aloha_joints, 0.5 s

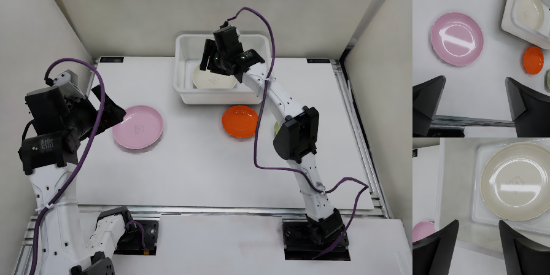R joints 32 143 144 -39 6 33, 555 40 187, 73 32 -60, 10 -92 -37, 59. L joints 16 55 69 -52 16 -18, 262 320 296, 81 -6 -59, 23 -88 41, 87. Camera -98 45 877, 46 1 -89, 1 -100 0
[0.280, 0.966, 1.210, -0.910, 0.283, -0.311, 1.00, 0.554, 2.489, 2.509, -0.674, 0.108, 0.570, 0.67]

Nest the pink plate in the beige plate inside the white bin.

[0.280, 0.966, 1.210, -0.910, 0.283, -0.311, 1.00, 0.676, 2.380, 2.434, -0.729, 0.240, 0.694, 0.67]
